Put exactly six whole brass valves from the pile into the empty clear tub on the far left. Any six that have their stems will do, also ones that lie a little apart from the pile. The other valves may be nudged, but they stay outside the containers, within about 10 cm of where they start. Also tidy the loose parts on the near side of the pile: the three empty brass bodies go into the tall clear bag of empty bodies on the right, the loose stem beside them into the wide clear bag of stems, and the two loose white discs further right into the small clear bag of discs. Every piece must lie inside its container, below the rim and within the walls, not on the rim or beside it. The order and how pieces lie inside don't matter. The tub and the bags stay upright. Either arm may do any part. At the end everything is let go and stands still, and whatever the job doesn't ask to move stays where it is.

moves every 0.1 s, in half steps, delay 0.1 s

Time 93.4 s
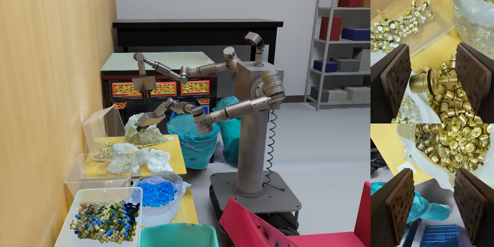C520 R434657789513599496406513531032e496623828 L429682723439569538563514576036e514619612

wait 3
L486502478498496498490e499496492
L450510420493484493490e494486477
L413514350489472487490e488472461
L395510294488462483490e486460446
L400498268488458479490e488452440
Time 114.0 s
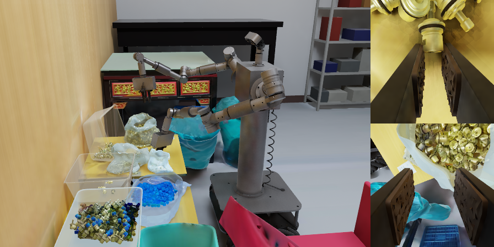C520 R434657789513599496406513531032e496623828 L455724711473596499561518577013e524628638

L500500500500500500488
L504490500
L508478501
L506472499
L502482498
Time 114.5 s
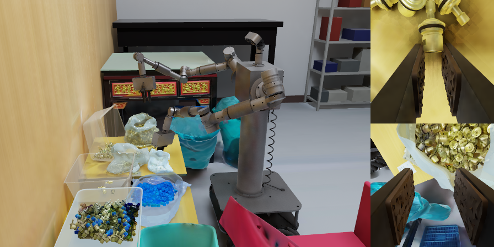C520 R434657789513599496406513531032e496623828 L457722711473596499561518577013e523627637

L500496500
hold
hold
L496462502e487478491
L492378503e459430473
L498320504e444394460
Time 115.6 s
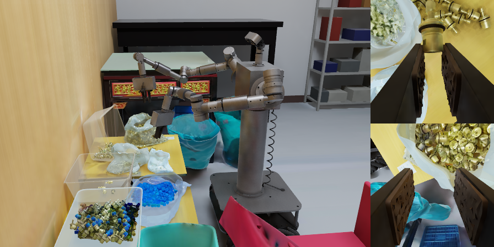C520 R434657789513599496406513531032e496623828 L456690710473596499561518577013e512608626

hold
L467500472504492498490e494496479
L382498397519472496490e483482432
L294480305534452498490e479468379
L358480356522466500490e488478420
L354466325523460507490e495476413
L319444274535452514490e500468391
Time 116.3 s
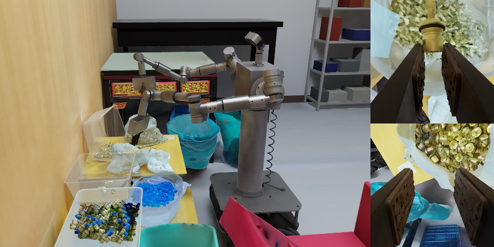C520 R434657789513599496406513531032e496623828 L424687679473596510538501593013e509604609

L383458337517468512490e501478430
L443474407509484507490e504488462
L476486463508492503490e502496482
L490494483
hold
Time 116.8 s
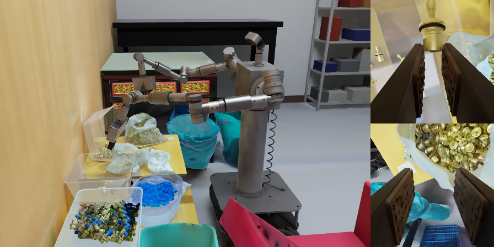C520 R434657789513599496406513531032e496623828 L400678646463591516516490598013e510599595

hold
hold
hold
hold
L497526490e502514496
L492588461504494502490e511546491
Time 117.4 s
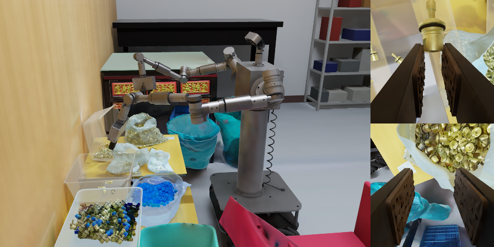C520 R434657789513599496406513531032e496623828 L401680648463591516517489598013e510602595

L494656429508488505490e522582482
L506690406505488507490e532598481
L518674405501488506490e536590484
L524620430500492502490e527560489
L513550471e511524495
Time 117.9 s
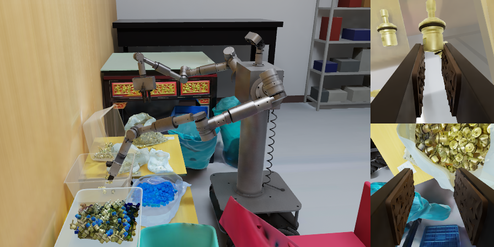C520 R434657789513599496406513531032e496623828 L401718627457589515509487599013e516619592

L502508496
hold
hold
hold
hold
L500500500500500500531
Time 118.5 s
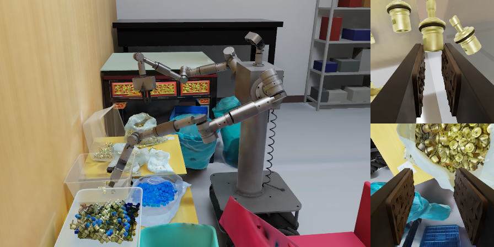C520 R434657789513599496406513531032e496623828 L402721625457589515508487599013e517622591

L500500500500500500531
L500500500500500500518
hold
hold
hold
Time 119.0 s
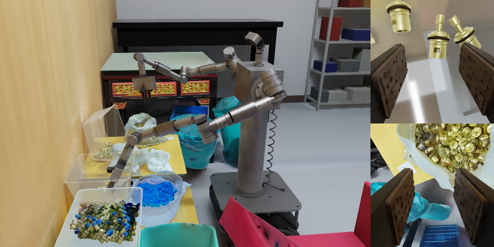C520 R434657789513599496406513531032e496623828 L402721625457589515508487599043e516619592

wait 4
L485442529500504500500e488472501
L464312589498516502500e466406502
L463214623491524505500e455358503
L480258590489518507500e471380505
L490386537495508506500e490444501
L500480504
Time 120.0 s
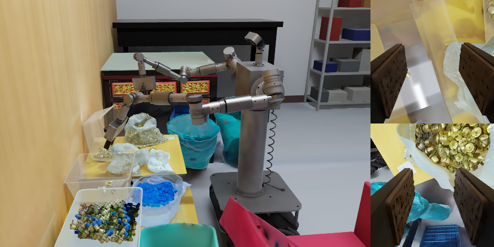C520 R434657789513599496406513531032e496623828 L397674647457588518522491597043e510599592

hold
hold
hold
L506508515498504500500e499504506
L522526559494514503500e500518518
L541544609487526509500e501532532
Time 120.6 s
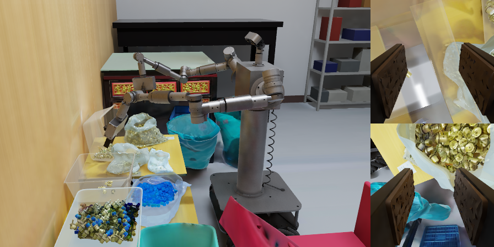C520 R434657789513599496406513531032e496623828 L397674649456588517524494597043e510599594

L565558660487536511500e501544550
L588558692488544515500e506552559
L606548712490548517500e509554563
L618534710496546518500e513552564
L617518687500542518500e514546554
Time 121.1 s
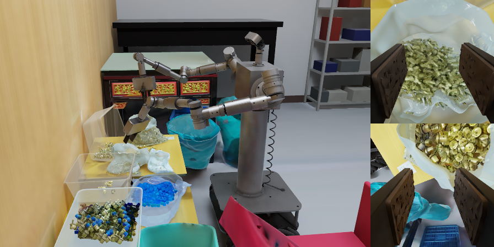C520 R434657789513599496406513531032e496623828 L418688696452584524558509581043e511610606

L601506648502534514500e514536542
L567502590503520506500e509522527
L525502531502506502500e503508510
L504500504
hold
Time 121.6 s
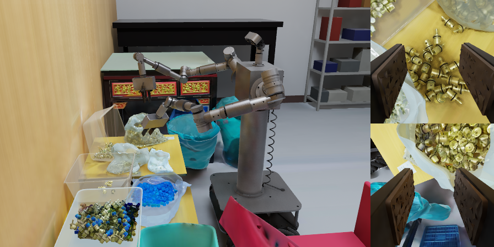C520 R434657789513599496406513531032e496623828 L437689724452580536573513567043e514618616

hold
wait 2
L506532523500504502500e512524519
L529602569501514508500e542576559
L565654604503522512500e571610584
L575626590503518508500e567588569
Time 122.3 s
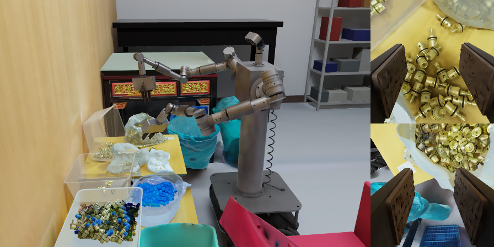C520 R434657789513599496406513531032e496623828 L439702732450577540576517563043e518625621

L544556543502508502500e533536532
L511510509
hold
hold
hold
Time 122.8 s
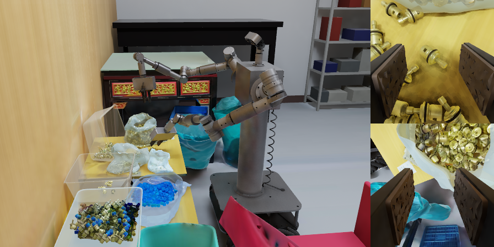C520 R434657789513599496406513531031e496623828 L448715741451575544579518558043e526636629

hold
L500502500498502498500e500498502
L502508500498506496500e498496502
L506516499501508494500e498496500
L506520499501512492500e496496498
L504520498503514492500e496494500
L504516500505514492500e494494497
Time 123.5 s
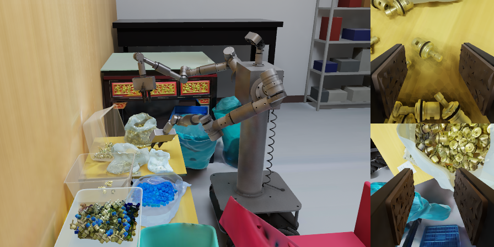C520 R434657789513599496406513531031e496623828 L449718740458578547585514552043e525635629

L500512500507514493500e496494500
L496504504509514495500e496494500
L492500503510510497500e494492499
L488496503512508499500e494494497
L486494502510506501500e496496500
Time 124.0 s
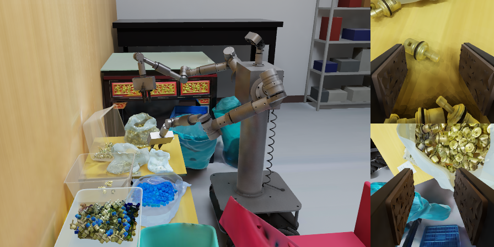C520 R434657789513599496406513531031e496623828 L449720741468575558591507541043e524633628

L488492503508504501500e498496502
L494494501e498496502
L496498500e500498502
hold
hold
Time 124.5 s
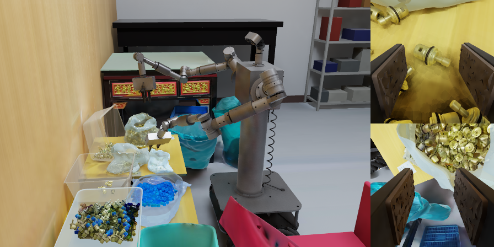C520 R434657789513599496406513531031e496623828 L446719741469572562592506539043e523633628

hold
hold
L501500506500500500508
L503502510500500500508
L497506510
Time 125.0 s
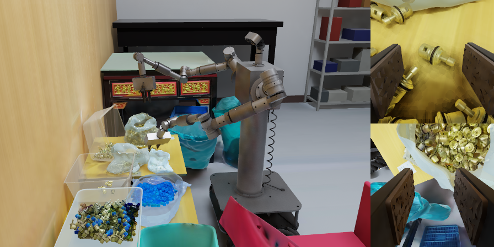C520 R434657789513599496406513531031e496623828 L445719740469573561592506540050e523632629

L497510512
L497510514
L497510512
L499510510
L499508508
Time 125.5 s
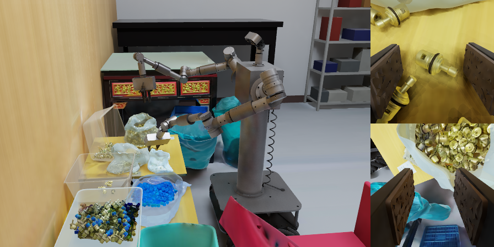C520 R434657789513599496406513531031e496623828 L444722743469572561592506540051e526633635

L497506508
L497504508
L501502506
L502500502500500500460
L500500500500500500460
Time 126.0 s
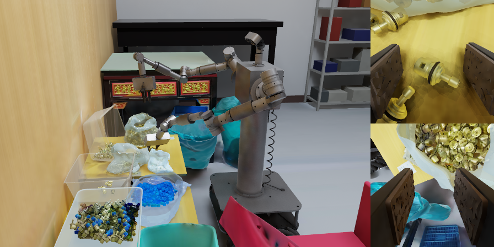C520 R434657789513599496406513531031e496623828 L444723745468572562591506540043e527633640

L500502498500500500466
L500502500500500500467
L500500500500500500467
L503490492
L508482485
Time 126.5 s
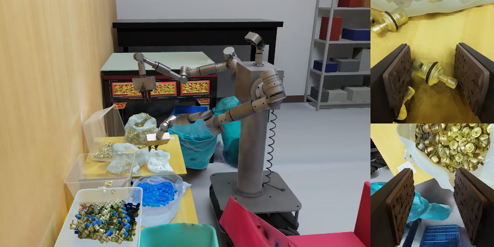C520 R434657789513599496406513531031e496623828 L444722746469572562592506540035e527633639

L510482483
L503492486
L497498494
hold
hold
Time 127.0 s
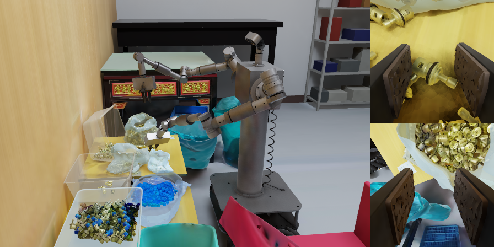C520 R434657789513599496406513531031e496623828 L444720742468572561591506540035e524632630

hold
hold
L495490493e495494491
L482458478498496496490e479478470
L470422461499490492490e463458448
L458396443497486492490e455442431
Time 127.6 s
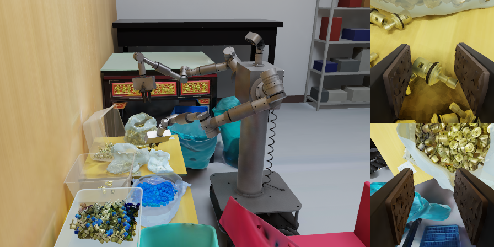C520 R434657789513599496406513531031e496623828 L444714740470574561591503542035e521629627

L459392433495484493490e459436429
L466406438496486496490e469442436
L482440460498492498490e482462460
L494476485e494484485
L495494493
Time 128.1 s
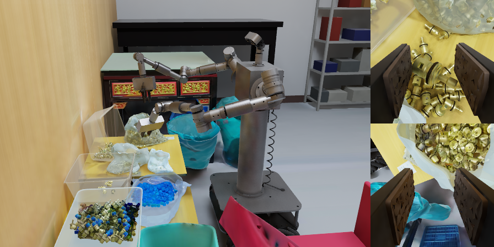C520 R434657789513599496406513531031e496623828 L435692726466576555585500552035e513616612

hold
hold
hold
L465500454494486495490e495488491
L387492335488456483490e487462466
L331464214485426470490e482434442
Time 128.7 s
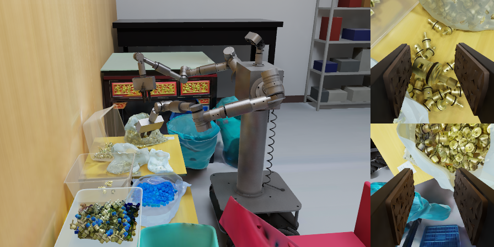C520 R434657789513599496406513531031e496623828 L431693718466580550581498559035e512614610

L385464299490448481490e488454459
L415444302496448481490e492452459
L416424248503430470490e494436445
L435426296504444480490e497448455
L476464419501478494490e500478480
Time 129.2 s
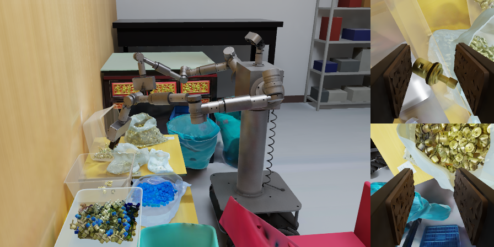C520 R434657789513599496406513531031e496623828 L400678652464590523530488595034e509600597

L499494494
hold
hold
hold
L503554474500494498490e505526492
L519672420501480494490e520584480
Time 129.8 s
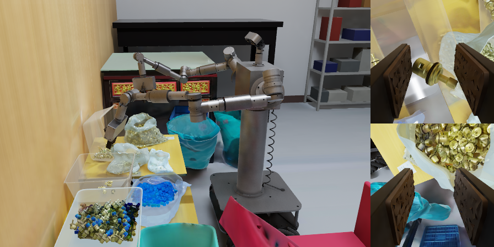C520 R434657789513599496406513531031e496623828 L399677647464591522525487596034e510600595

L548758374499470490490e537626472
L558716394499478490490e537604476
L533600453500492496490e519546488
L507518495
hold
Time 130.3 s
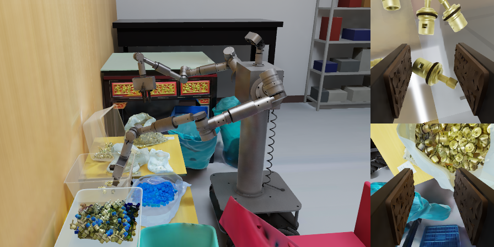C520 R434657789513599496406513531031e496623828 L408719627466593516509487599034e516618591

hold
hold
hold
L500500500500500500514
L500500500500500500510
L500500500500500500505
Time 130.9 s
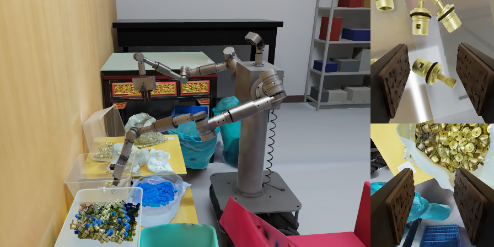C520 R434657789513599496406513531031e496623828 L408719628466593516510486599043e516618591

hold
hold
hold
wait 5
L485450490e493472489
L463340472e482414462
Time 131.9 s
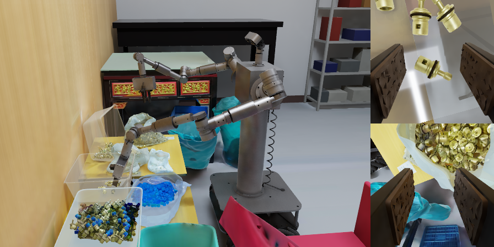C520 R434657789513599496406513531031e496623828 L408717628467593516510486599045e515616590

L456258459e482372442
L473296469e491394453
L486402482e498450478
L498484496
hold
